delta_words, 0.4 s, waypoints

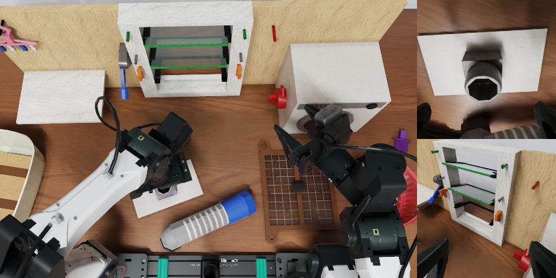R 162 612 252, -54 20 82, 83 -1 55, 68. L -111 813 183, -1 100 3, 95 0 31, 90. Camera 914, 0 94 33, 100 0 0

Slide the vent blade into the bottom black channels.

R right 0 tipaway 0 close 1 L left 1 down 77 near 2 tipnear 2 ccw 2 tipright 1 open 1
